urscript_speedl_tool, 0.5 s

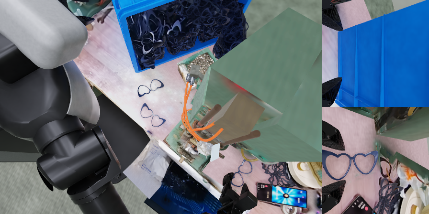R 349 1034 -75, 48 69 55, 74 3 -68, 63. L -288 804 624, 77 58 27, 34 0 -94, 92. Camera 1059, 0 97 24, 100 0 0

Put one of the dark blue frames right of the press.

speedl(in_tool([-0.018, -0.001, 0.024, 0.00, 0.01, 0.00]), a=5) # right
rq_move(42) # right
speedl(in_tool([0.000, 0.000, 0.000, 0.00, 0.00, 0.00]), a=5) # left
rq_move(0) # left
